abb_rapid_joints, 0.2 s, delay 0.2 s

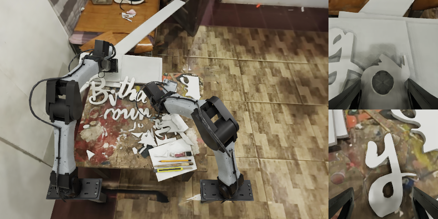R joints 41 120 79 -24 33 51, 411 -71 43, 63 -18 -75, -29 -96 -2, 74. L joints -9 137 111 -27 -6 -7, 602 234 61, 61 1 -79, 1 -100 -1, 57. Camera -107 -44 883, 48 -1 -88, 1 -100 1
T_ROB_R: MoveAbsJ [41.4,119.7,78.6,-23.6,33.4,50.9], vmax, fine, tool0;
T_ROB_R: g_MoveTo 74.1;
T_ROB_L: MoveAbsJ [-8.9,136.9,111.4,-27.1,-5.9,-7.1], vmax, fine, tool0;
T_ROB_L: g_MoveTo 57.3;

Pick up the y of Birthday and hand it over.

T_ROB_R: MoveAbsJ [41.3,123.4,78.6,-22.4,33.7,52.2], vmax, fine, tool0;
T_ROB_R: g_MoveTo 74.0;
T_ROB_L: g_MoveTo 68.8;
